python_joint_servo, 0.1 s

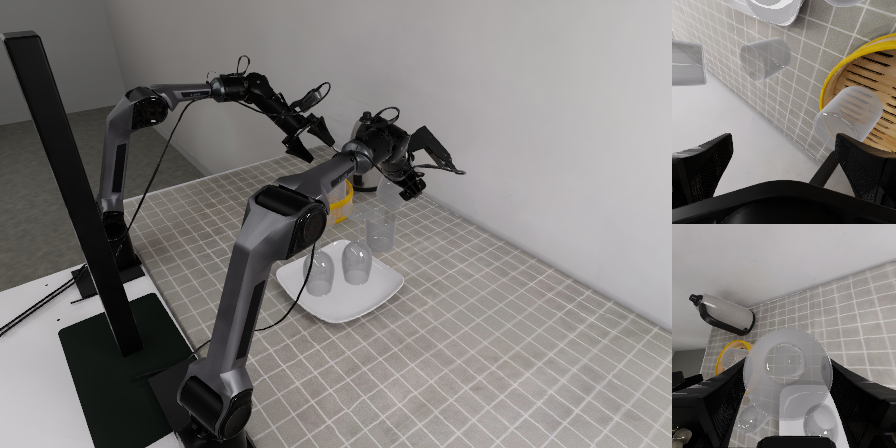R joints 15 117 -116 18 49 17, 539 -103 238, 61 39 -69, 3 -88 -47, 80. L joints -4 112 -102 -39 54 -6, 506 166 220, 50 -54 -68, -12 74 -66, 99. Camera -98 -715 684, 50 67 -54, 80 -60 1
right.servo_j([0.255, 2.041, -2.028, 0.308, 0.853, 0.292])
right.gripper.move(0.080)
left.servo_j([-0.068, 1.947, -1.783, -0.676, 0.937, -0.113])
left.gripper.move(0.099)

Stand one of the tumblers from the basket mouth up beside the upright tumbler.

right.servo_j([0.255, 2.092, -2.040, 0.174, 0.869, 0.293])
right.gripper.move(0.074)
left.servo_j([-0.100, 1.984, -1.818, -0.540, 0.895, -0.100])
